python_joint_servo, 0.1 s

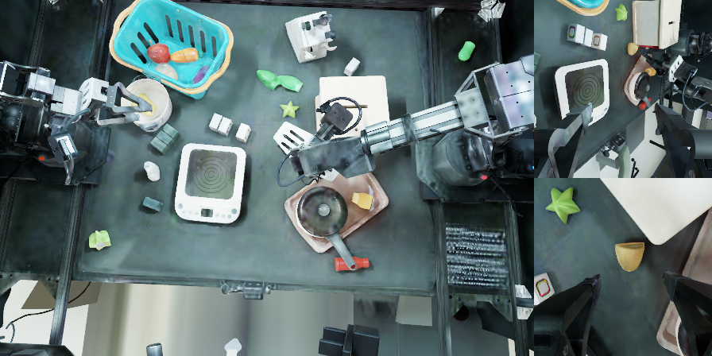R joints 12 12 18 -22 69 148, -8 -101 75, 37 -6 -93, -55 -82 -17, 61. L joints 0 -61 60 1 38 90, 5 229 235, -2 -79 -61, -3 -61 79, 62. Camera -269 -26 942, 22 1 -98, 5 -100 0
right.servo_j([0.210, 0.214, 0.306, -0.378, 1.199, 2.583])
right.gripper.move(0.061)
left.servo_j([-0.008, -1.057, 1.041, 0.014, 0.669, 1.571])
left.gripper.move(0.062)

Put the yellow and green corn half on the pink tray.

right.servo_j([0.202, 0.211, 0.321, -0.391, 1.200, 2.594])
right.gripper.move(0.062)
